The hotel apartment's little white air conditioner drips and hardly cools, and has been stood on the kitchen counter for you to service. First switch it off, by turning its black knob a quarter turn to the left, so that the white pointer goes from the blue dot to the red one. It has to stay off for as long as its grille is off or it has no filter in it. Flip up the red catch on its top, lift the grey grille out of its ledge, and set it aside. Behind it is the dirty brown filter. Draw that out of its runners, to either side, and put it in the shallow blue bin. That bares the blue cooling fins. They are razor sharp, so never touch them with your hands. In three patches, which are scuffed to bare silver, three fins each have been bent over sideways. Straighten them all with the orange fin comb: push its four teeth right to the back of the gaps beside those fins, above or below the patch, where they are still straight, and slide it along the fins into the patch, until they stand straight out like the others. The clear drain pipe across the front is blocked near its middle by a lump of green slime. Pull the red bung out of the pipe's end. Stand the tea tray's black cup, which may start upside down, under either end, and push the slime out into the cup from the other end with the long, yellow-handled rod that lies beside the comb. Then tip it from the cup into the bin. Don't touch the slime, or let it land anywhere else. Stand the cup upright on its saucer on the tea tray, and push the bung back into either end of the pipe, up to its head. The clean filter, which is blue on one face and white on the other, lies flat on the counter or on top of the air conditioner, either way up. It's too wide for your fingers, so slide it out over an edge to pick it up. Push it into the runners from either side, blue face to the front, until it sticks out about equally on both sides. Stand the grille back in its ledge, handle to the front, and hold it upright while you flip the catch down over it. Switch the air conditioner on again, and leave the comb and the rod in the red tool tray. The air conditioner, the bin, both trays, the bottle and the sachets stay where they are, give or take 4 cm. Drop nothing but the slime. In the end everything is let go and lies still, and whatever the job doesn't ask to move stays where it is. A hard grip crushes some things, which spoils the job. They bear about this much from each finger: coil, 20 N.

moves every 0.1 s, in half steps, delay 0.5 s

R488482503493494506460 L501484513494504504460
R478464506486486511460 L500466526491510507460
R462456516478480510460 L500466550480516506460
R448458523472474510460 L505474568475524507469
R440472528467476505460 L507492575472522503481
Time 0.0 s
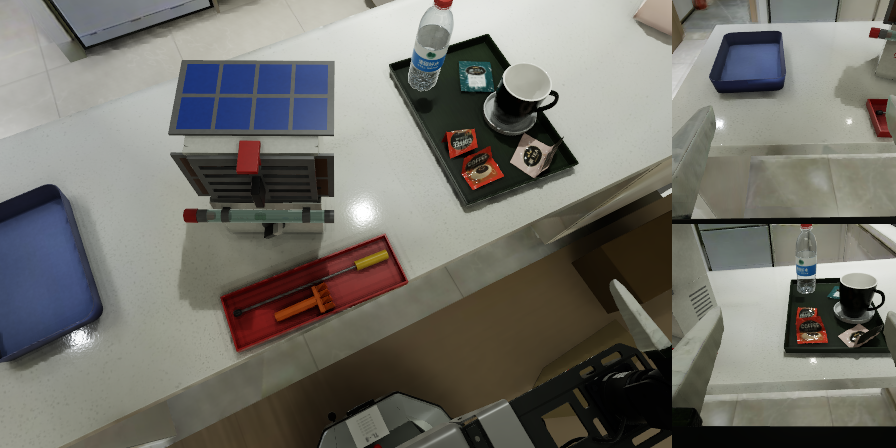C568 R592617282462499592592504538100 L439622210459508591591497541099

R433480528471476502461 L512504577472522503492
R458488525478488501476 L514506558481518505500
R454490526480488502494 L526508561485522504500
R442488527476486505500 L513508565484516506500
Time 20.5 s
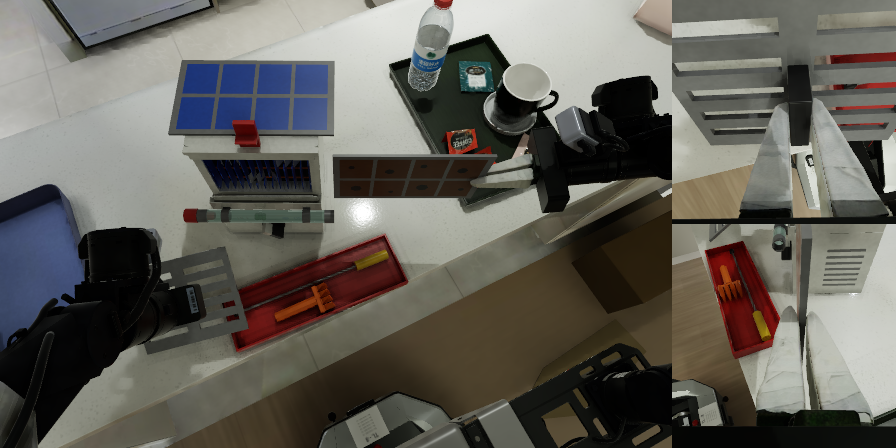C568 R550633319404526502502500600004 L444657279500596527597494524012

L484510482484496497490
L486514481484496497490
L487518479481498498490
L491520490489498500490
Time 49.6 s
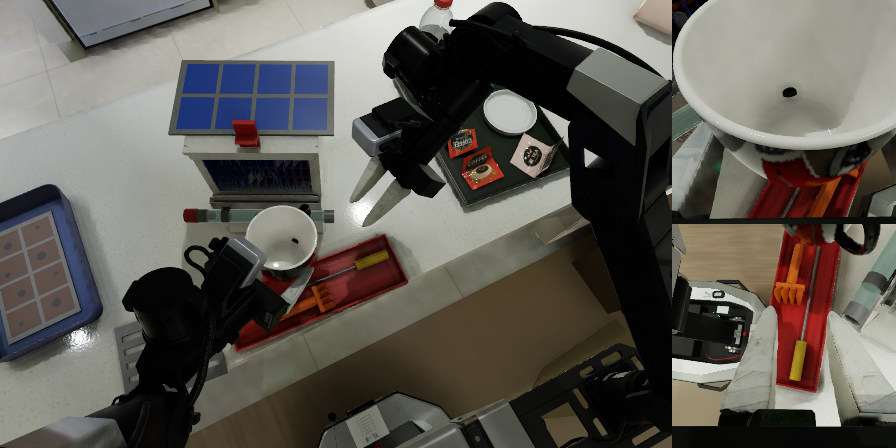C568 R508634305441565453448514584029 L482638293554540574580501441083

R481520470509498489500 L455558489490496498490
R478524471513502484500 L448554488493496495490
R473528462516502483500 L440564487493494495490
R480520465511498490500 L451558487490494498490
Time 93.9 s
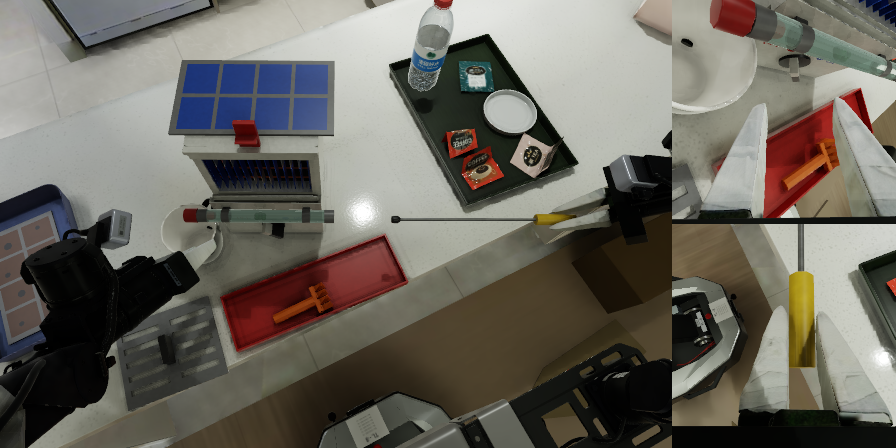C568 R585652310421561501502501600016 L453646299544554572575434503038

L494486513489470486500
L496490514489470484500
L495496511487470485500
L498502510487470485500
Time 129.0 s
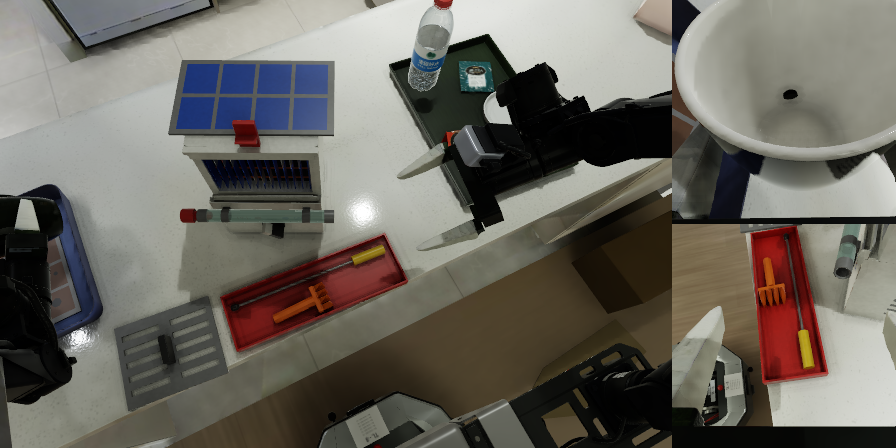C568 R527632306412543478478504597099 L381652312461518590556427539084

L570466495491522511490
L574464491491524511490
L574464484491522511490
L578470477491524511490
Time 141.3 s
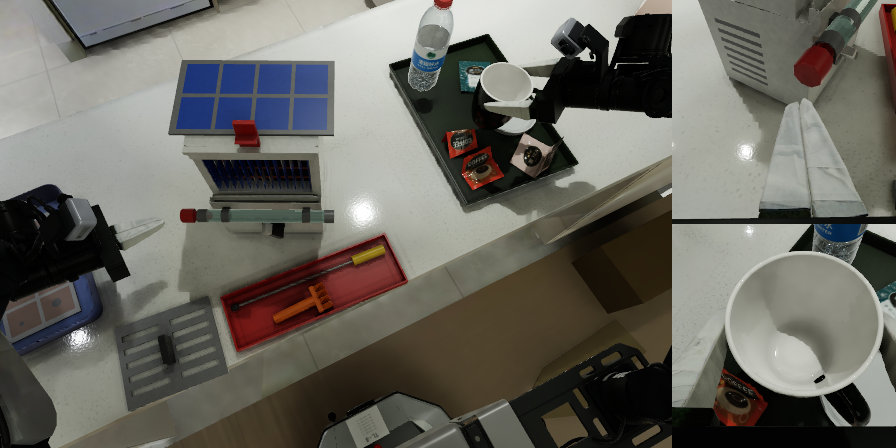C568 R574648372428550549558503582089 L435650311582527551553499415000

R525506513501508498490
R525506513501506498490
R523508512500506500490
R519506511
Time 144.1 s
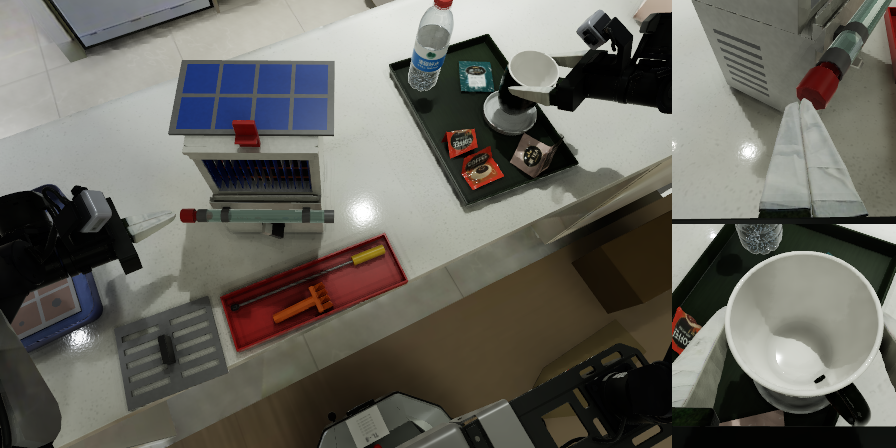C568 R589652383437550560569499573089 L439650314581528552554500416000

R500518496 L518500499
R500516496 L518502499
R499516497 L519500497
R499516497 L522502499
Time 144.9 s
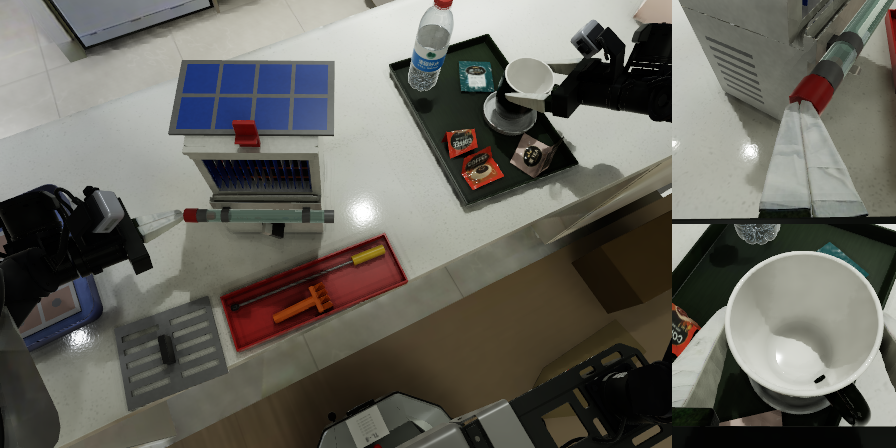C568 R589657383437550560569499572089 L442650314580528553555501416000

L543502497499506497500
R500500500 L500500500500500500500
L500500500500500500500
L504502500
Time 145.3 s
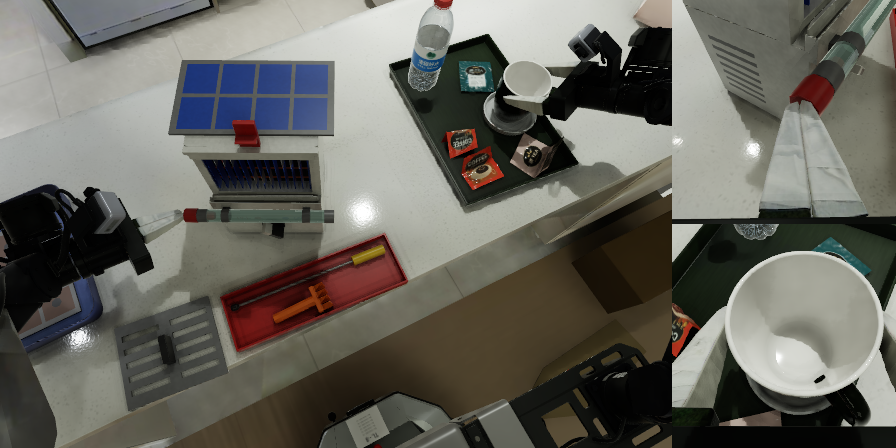C568 R590659383437550560569500572089 L443650314579529554556502417000

L506504501
L505502498
L505502498
R498508499 L481502489
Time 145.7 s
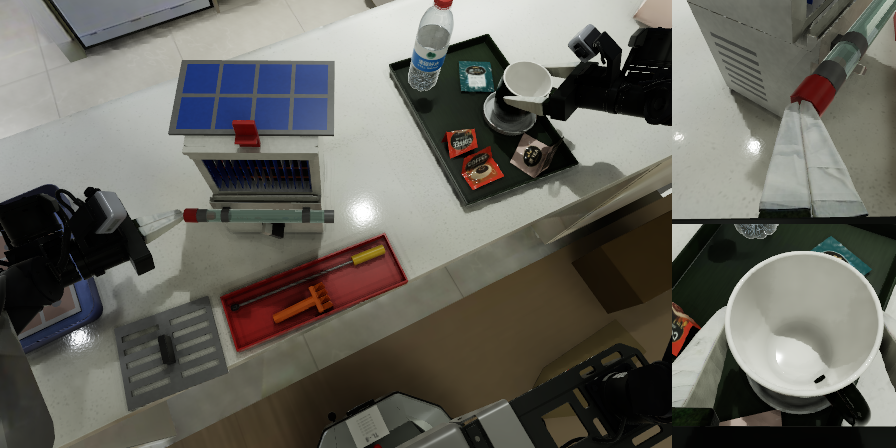C568 R590659383437550560569500572089 L442650314578530555558502418000

R495516496 L456498481
R495512496500500500514 L443502480488492502500
R495508496498500499511 L437514484479484504500
R517494477498500499510 L456520485471482507536
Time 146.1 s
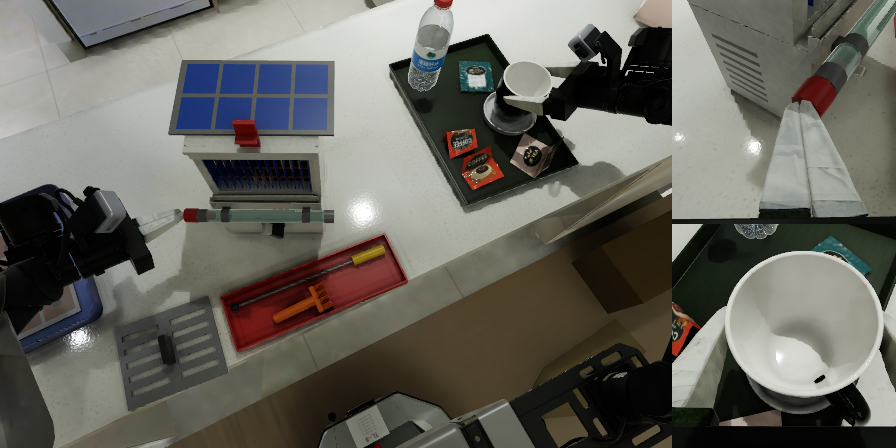C568 R590659383437550560569500572089 L442650314578529556558502418000

R536486457 L473518488466482509536
R552476446493502501500 L484516487466480509526
R555476443491504500500 L490504489472482510508
R536488457493504501500 L495498491484490506500
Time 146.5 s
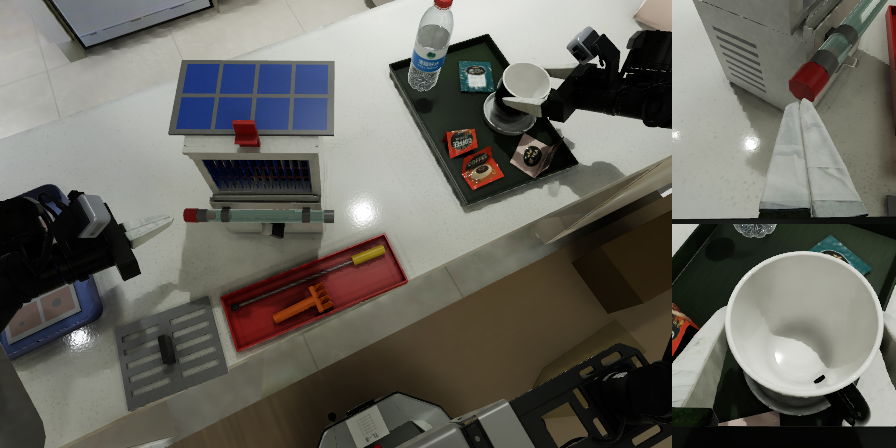C568 R590659383437549560569499573093 L437649311577532555558498419000

R487492464484502511460 L495504487481488505500
R448492464475498522460 L490512483473482508500
R446498468479496519460 L493504486480488506500
R443498475482496516466 L497498486482490505500
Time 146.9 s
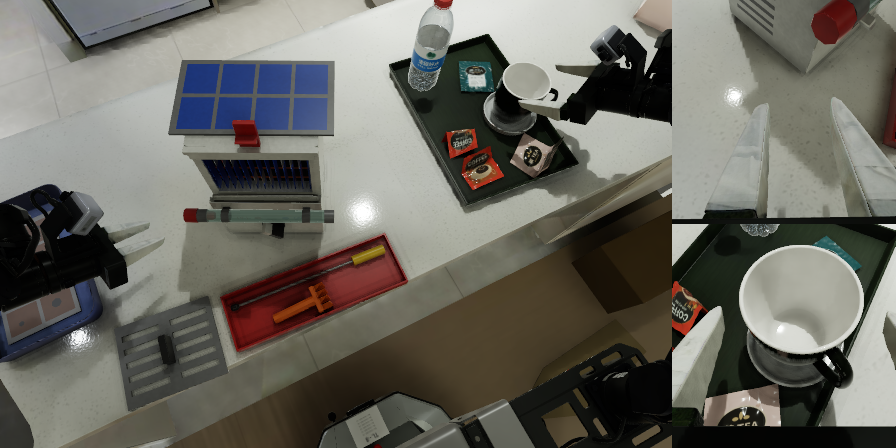C568 R596653377437548561568497573099 L431653308568549555569484429035

R434500476476496520478 L495504482477486507500
R436500476479496519491 L494502484480486506500
R433498478479494519500 L497500481480486506500
R430498476476494520500 L497504477477484507500
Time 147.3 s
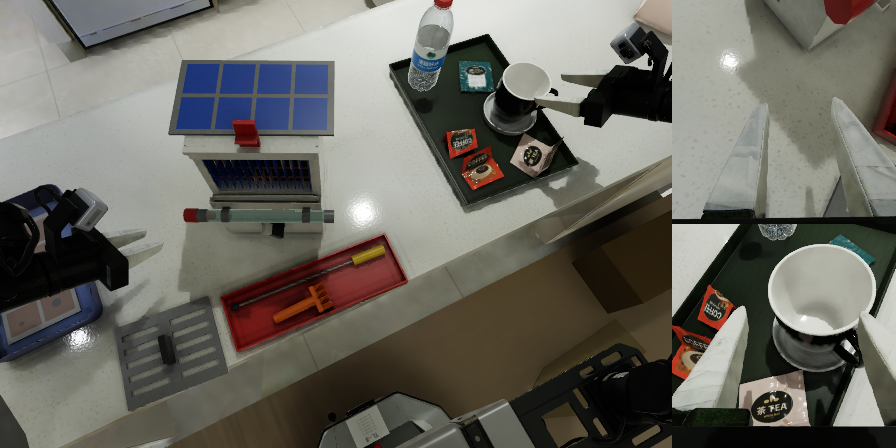C568 R594649372433547557568508573061 L431655305560560552576477439035

R435500478478496516500 L501504478480488506500
R433494478478496516500 L501502478480488506500
R430490476473494521500 L500504476477484507500
R437494479479494517500 L499502478482486507500
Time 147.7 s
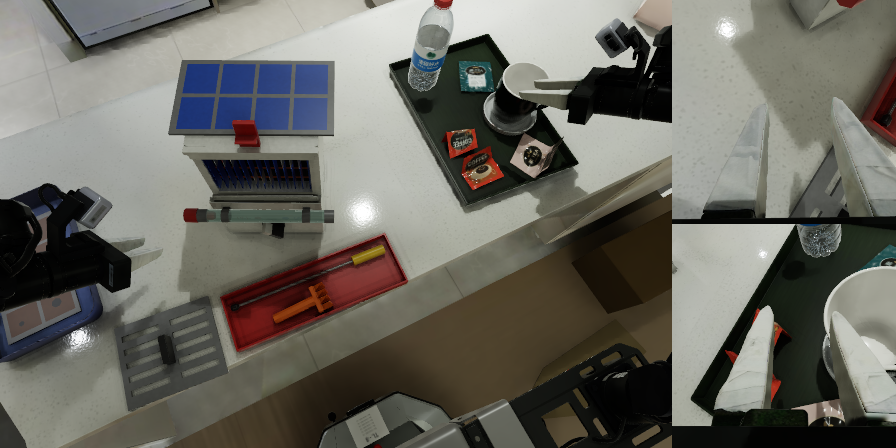C568 R583646368425544551564526572033 L430656303553570548582472450035

R438494482479494517500 L501502477481486509500
R434490480474494519500 L499506471476484509500
R443494482478492516500 L501504477480488506500
R441492481478492516500 L500506474479486508500
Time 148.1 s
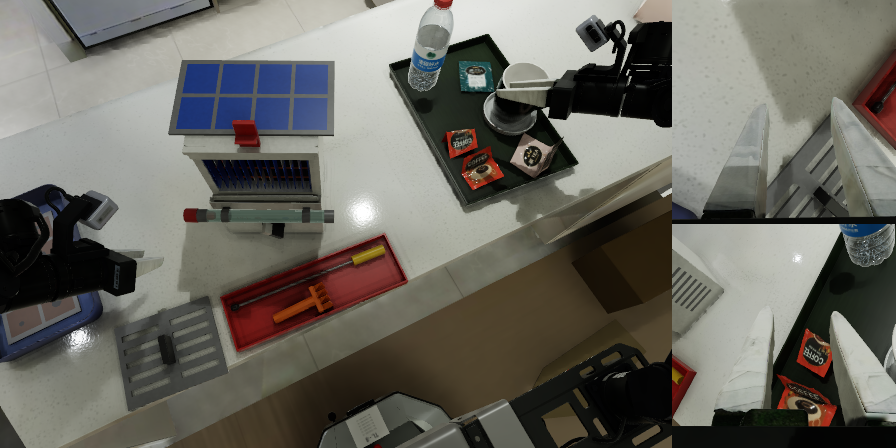C568 R571642366418539543557545569033 L430658298545579541588469463035

R436490483474492519500 L499508471476482511500
R444496482479492513500 L501502477483488508500
R443496482477490512500 L503504473482488507500
R437490479471490516500 L500510465476480509500
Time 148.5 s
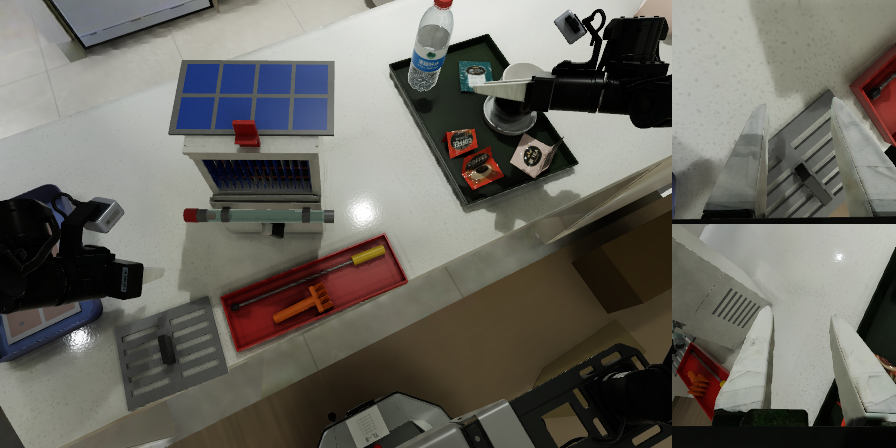C568 R559638363412532534547561564033 L431659294537587533592469477035

R449496482479492513500 L503508473482486507500
R444498478478490510500 L506510470480488506500
R438494477470488513500 L505514463474482509500
R449498482476490509500 L505512469480486506500
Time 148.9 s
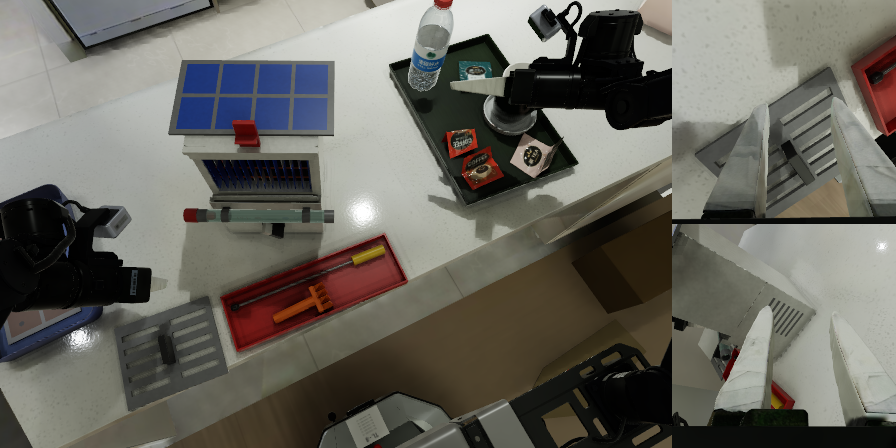C568 R548633360407526526536574557033 L431660289529593523596473491035

R445494480479488508500 L507514468481486505500
R439488480471488511500 L503516462477482507500
R447492486476490509500 L504514465478488506500
R443492482479488508500 L504512467480488506500
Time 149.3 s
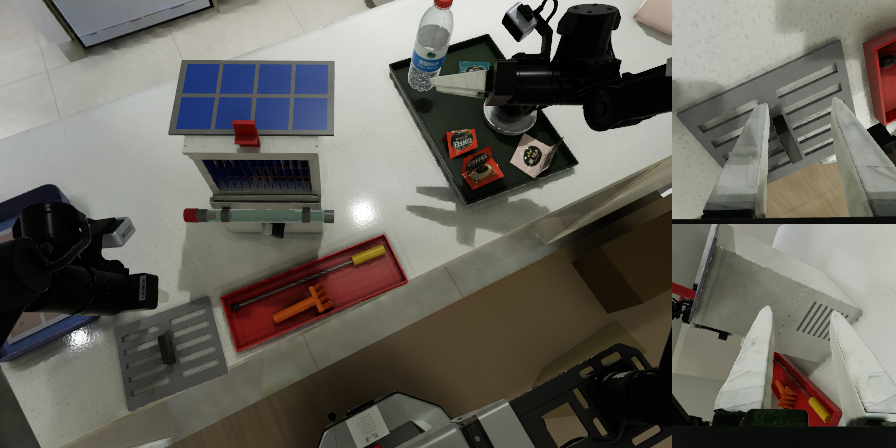C568 R538629357403519516524586546033 L432662283521597512597478506035

R440486483473488508500 L500510465478484510500
R444486484477490507500 L499512467480488511500
R447486477480488506500 L499508471483492508500
R455492478481488505500 L497506477488492508500
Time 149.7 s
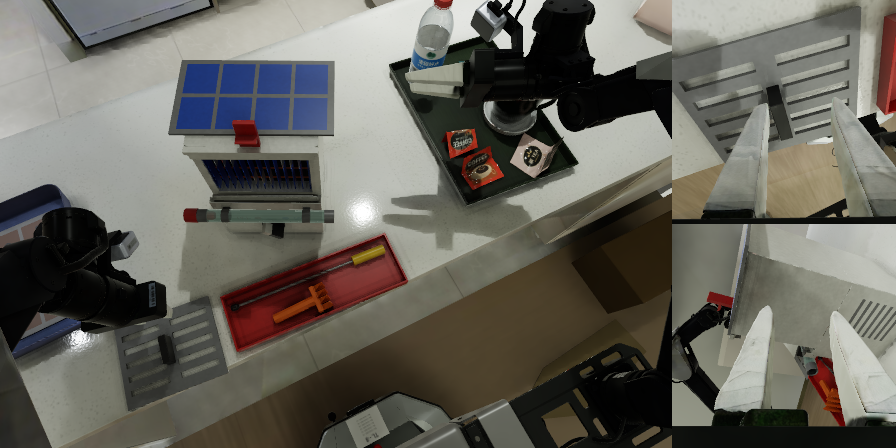C568 R527624353401512506514593533033 L433664276516599500597484520035

R460496481483490504500 L495504482491494507500
R466498483484492502500 L496502485493496506500
R475504487487494499500 L496500489494496504500
R481506488489496500500 L496502494
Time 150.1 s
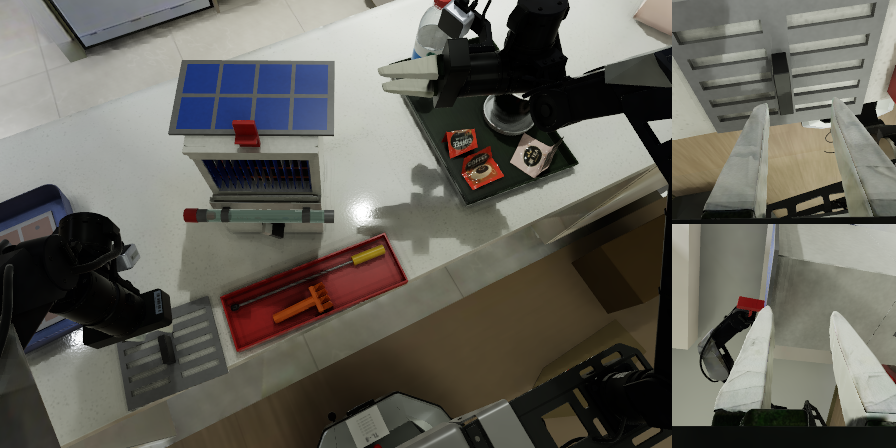C568 R517619350400506497505598519033 L433665271510599490595493530035

R483508488489496500500 L496502498
R484510487490496498500 L496502500
R484514487488496497500 L496502500
R485510489487496499500 L496502500
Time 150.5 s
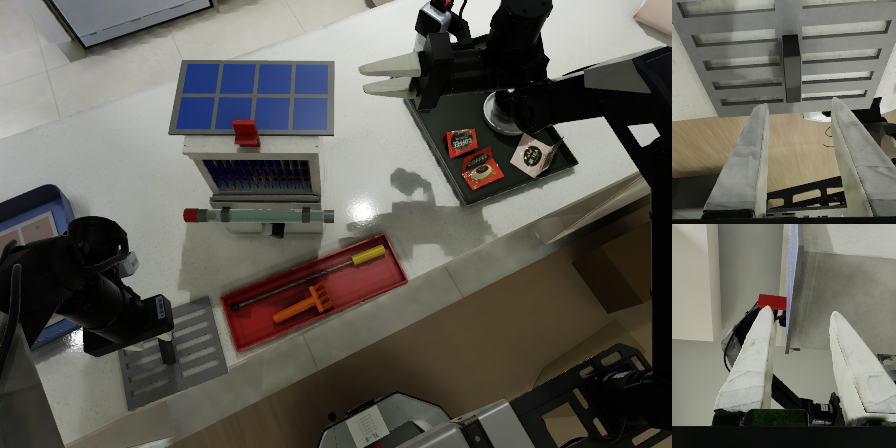C568 R510615347401502490501599510033 L433665268507599485594499534035

R485508489489496500500
R489512491492496499500
R492514494495498498500
R494514499495500498500
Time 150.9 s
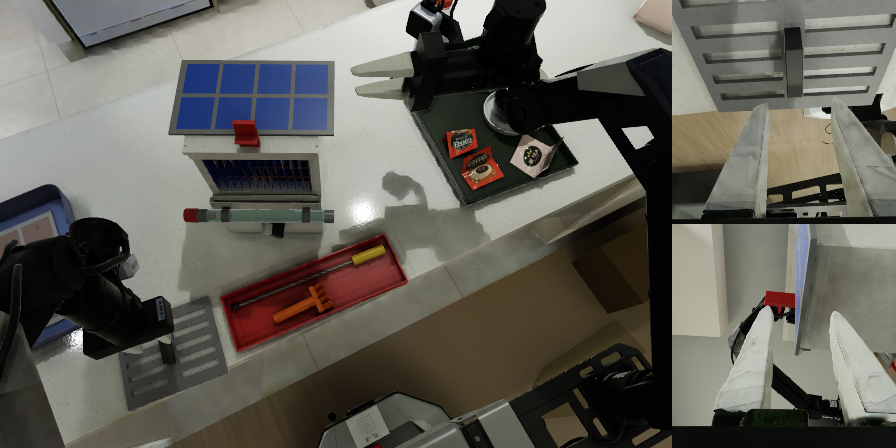C568 R508614344401501487500600506033 L433665267507598483594499534035

R496516500495502498500
R496516500495502498500
R496516498495500498500
R498514499
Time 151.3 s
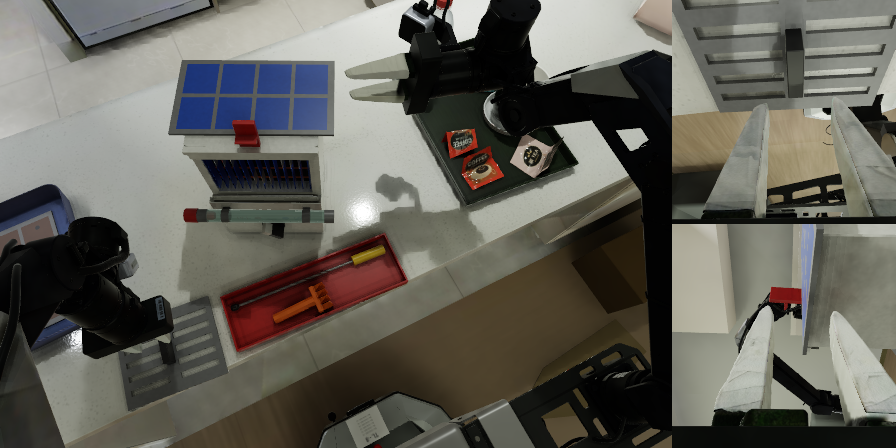C568 R506613343401500484499600503033 L433665267506598484594500534036

R500510500
R500506500
hold
hold
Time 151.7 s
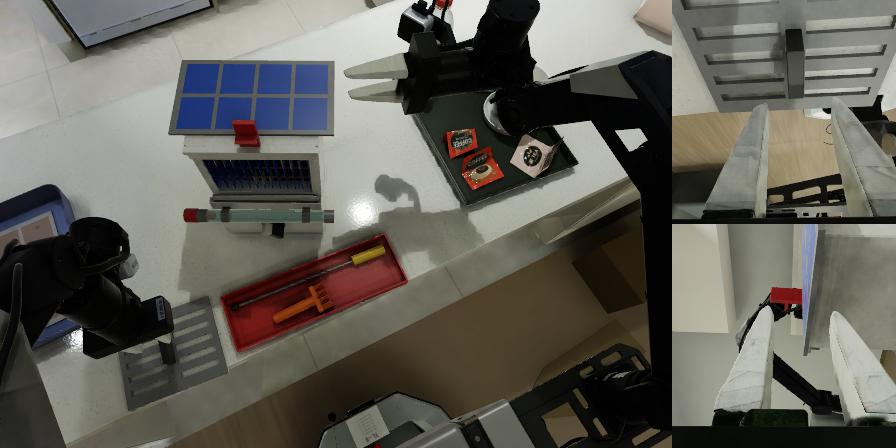C568 R506613343401500484499600503033 L433665267506598483594500534036

hold
hold
R487502499498502499500 L498522499
R474502500500504500500 L496544498
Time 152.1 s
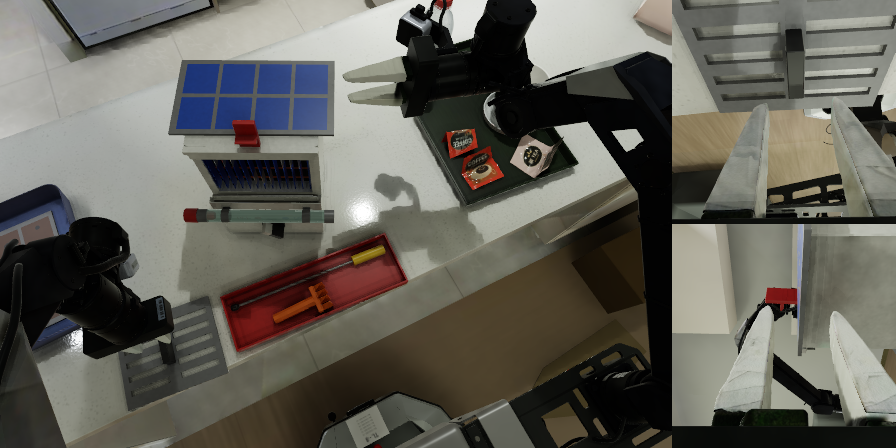C568 R505614343401500484500600501033 L433665267506598483594500534036

R469502495 L499554493
R472500494 L503552488
R475496498 L502540490
R475496498 L501532492
R483496499500500500467 L501518494500498500465
R494496499500500500467 L501508494500498500465
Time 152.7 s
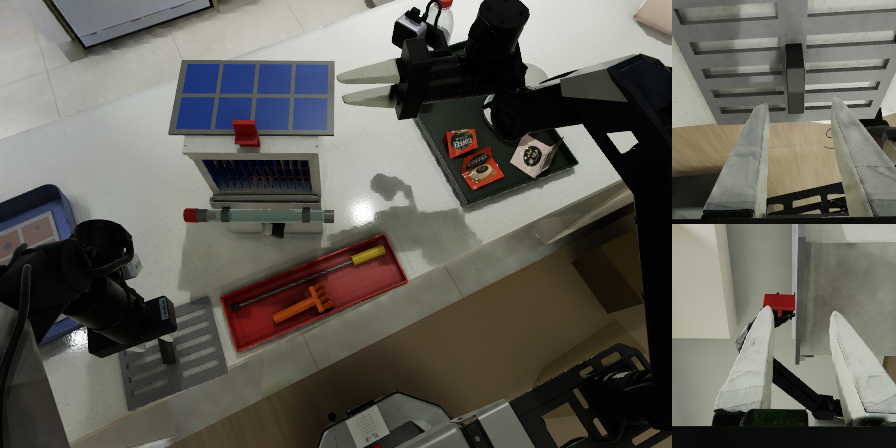C568 R503615342401500486500600500033 L433669268506599484594500534036

R501496503500500500481 L499502497500500500478
R501502503 L501500498500500500489
L501500498500500500489
L501500498500500500489
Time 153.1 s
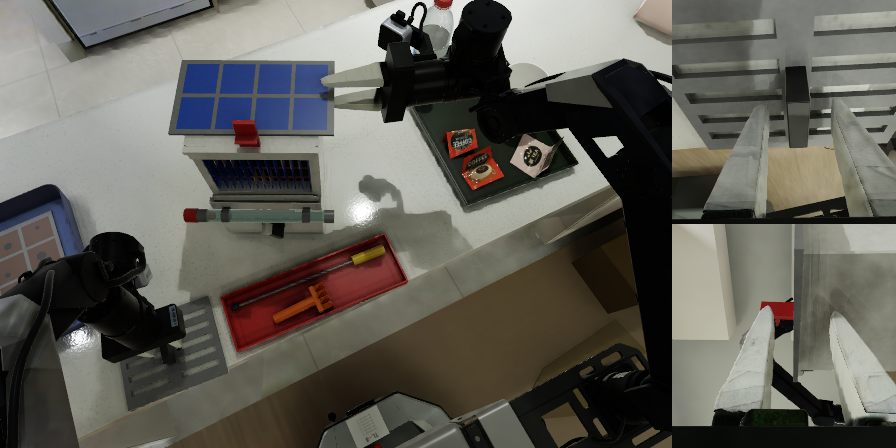C568 R498616342401500486500600500026 L433676266506598484594500534029

R521490502 L500474500
R540480502 L502446501
R565476502 L508430512508502501490
R577472503 L515422531523504503490
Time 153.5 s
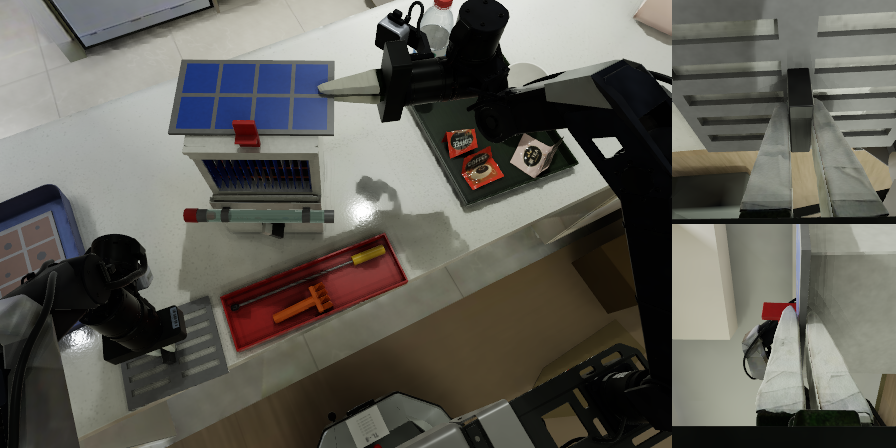C568 R497615341401500486500600500004 L433677266506598483594500534012

R581472500505502502497 L523438538531506505490
R580470498507502503497 L532454542533508505490
R568474499507502503497 L531468533529508504490
R566474498519506502497 L533468534531508505490
R570472494532510501497 L533464539537508505490
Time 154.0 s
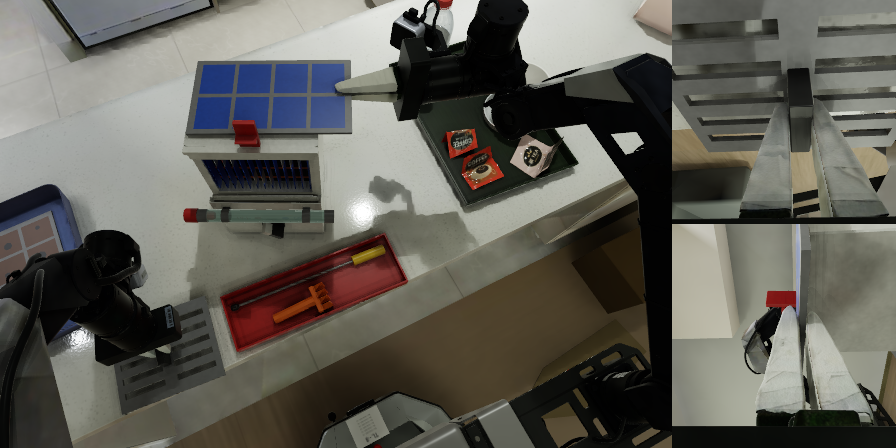C568 R505614341401501485502600497004 L434670266506598484594500535012

R553472493524508500497 L527468529529508504490
R549470488526508500497 L527466529529508504490
R552472481533508499497 L528464536537510505490
R558466467538508497497 L534456541543512506490
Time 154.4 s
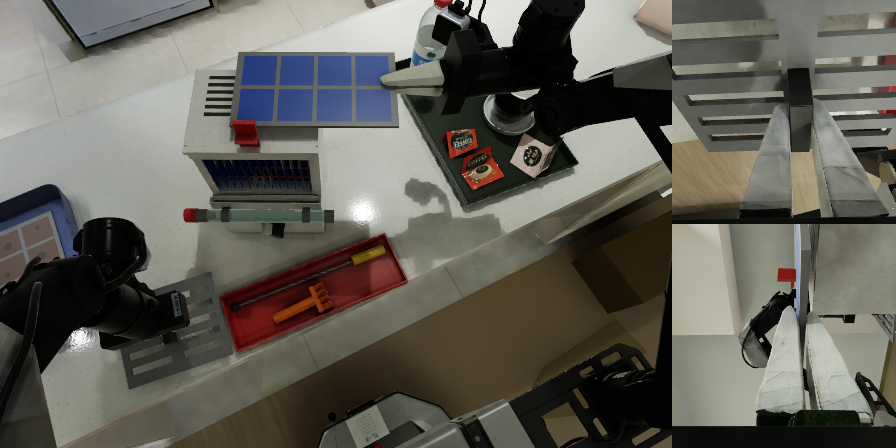C568 R519611341401501486501600501004 L438664273502600502595497530012

R562462462538510497497 L535452539545512507490
R555462450537506496497 L534456537543510506490
R550466441537504496497 L536456533541508505490
R532474457522502499497 L526466520529506504490
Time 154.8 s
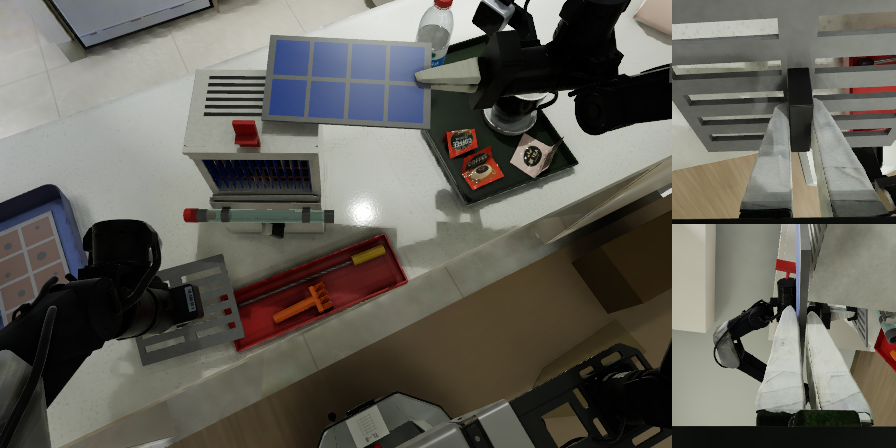C568 R529608340400504492502598521004 L443660280500598522597495525012

R527480453523502497497 L528464521531506505490
R529488443533502495497 L534458528539506506490
R531496439535500494497 L545450531543508506490
R524502449537498494497 L551448529546510505490
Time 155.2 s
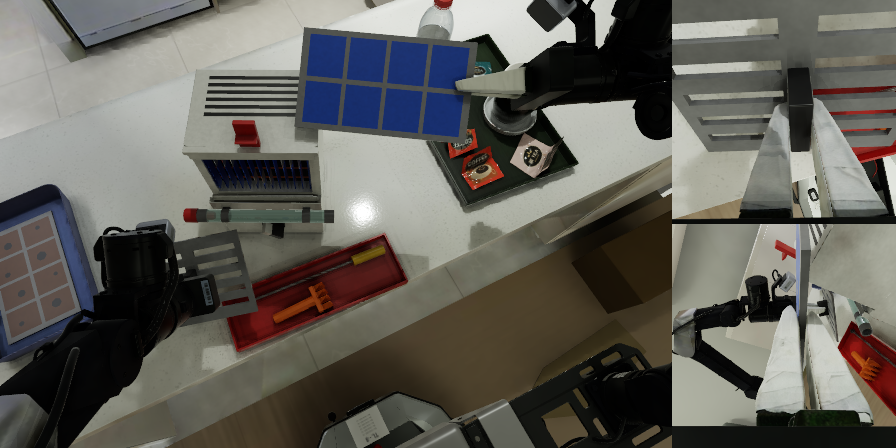C568 R540604333400508499507588546004 L449654287498588548598493517012

R516526472534498493497 L549448528545508507490
R510540487535496494497 L548450525545508507490
R508552501535494494497 L549452523542510508490
R507560509535494494497 L546458520542510508490
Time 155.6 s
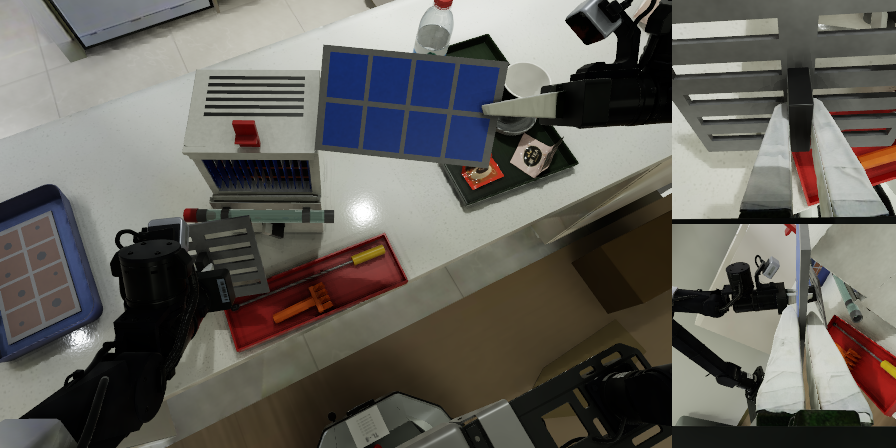C568 R545602323401511502510577563004 L455649292497575566599493512012

R508564512533494495497 L545462511541508507490
R510562511534492497497 L545458502539506506490
R515558506536492498497 L539452491534506502490
R519554502535492500497 L532450486529504499490
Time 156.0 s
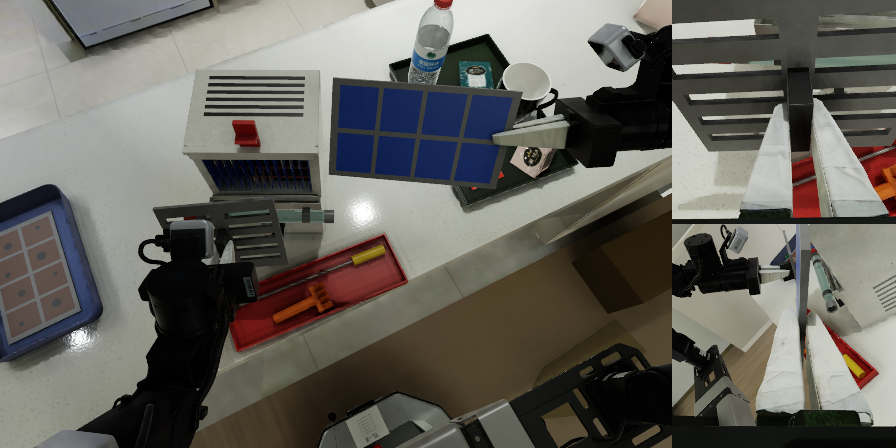C568 R548607318401515502511555583004 L463640298498552586600495505012

R521546496536494503497 L516468489517502501490
R520540494533496504497 L509484495506502501490
R513524495521498502497 L503494499
R498512495512498503497 L502492501
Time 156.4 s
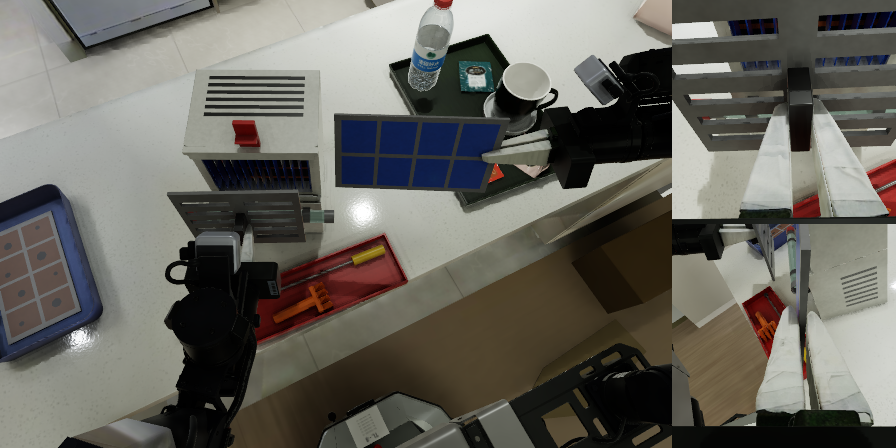C568 R550620320402519502507530595004 L471632300500527596600499500012

R486508496514498504497 L502492501
R480502496512498503497 L502492501
R476498494506498501497 L502494501
R479494498 L502494501
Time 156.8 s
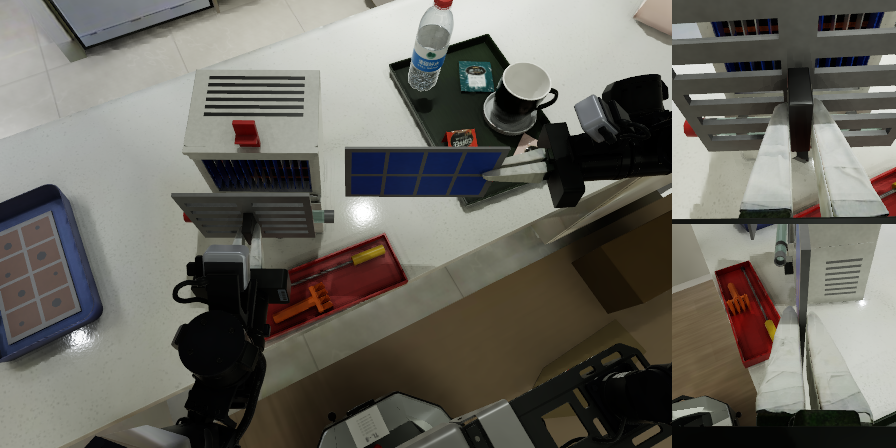C568 R554630319402519502503507600004 L474627299501519598600499499012

R484492497505498502497 L502494501
R486494498 L500496500
R486496498 L500496500
R484496497
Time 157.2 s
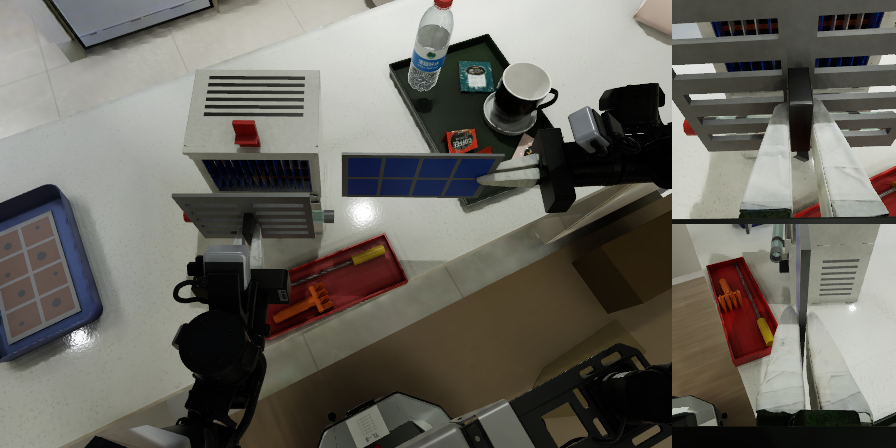C568 R552632319402518503503502600004 L474628298501519598600499499012

R487496499
R492496499
R498496499
R498496499
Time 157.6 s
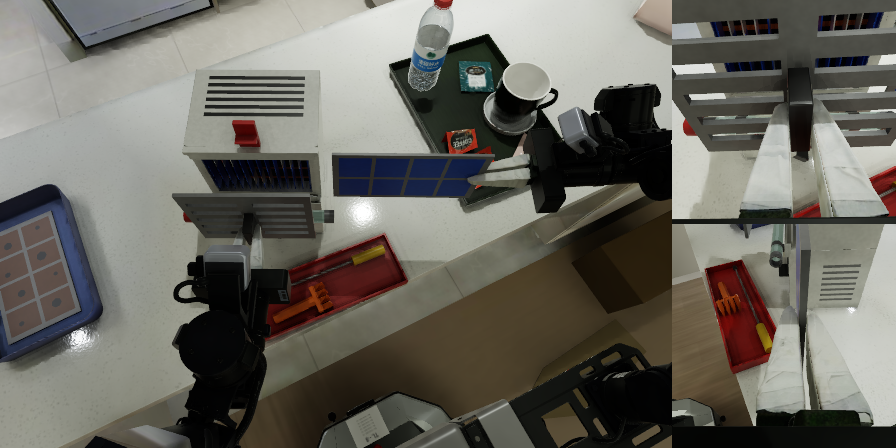C568 R549632319402518503503501600004 L474628298501519598600499499012

R498494499
R498494499
R498496499
hold
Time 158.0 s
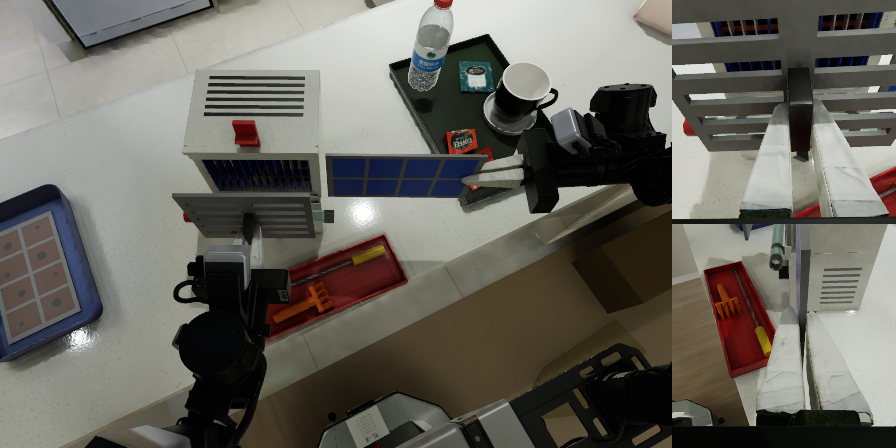C568 R547632319402518503503501600004 L474627299501519598600500499012

hold
hold
R496496498
R492494499499498502497
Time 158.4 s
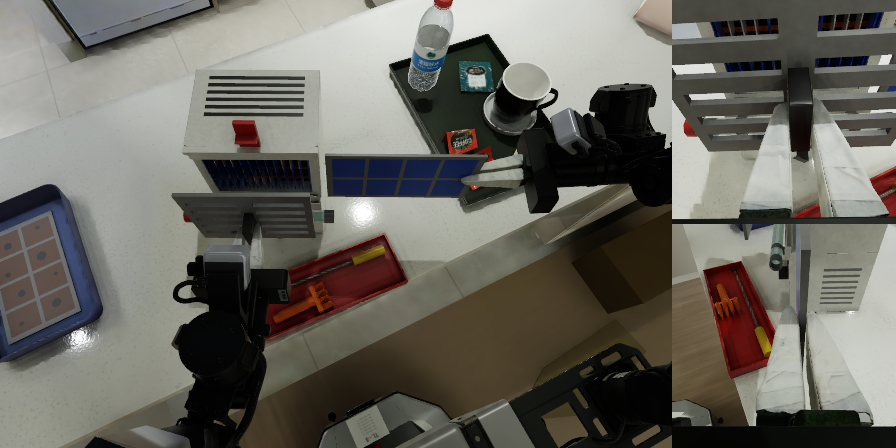C568 R547632319402517503503500600004 L474627298501519598600499499012

R487496499
R485498500
R485500500
R485502500
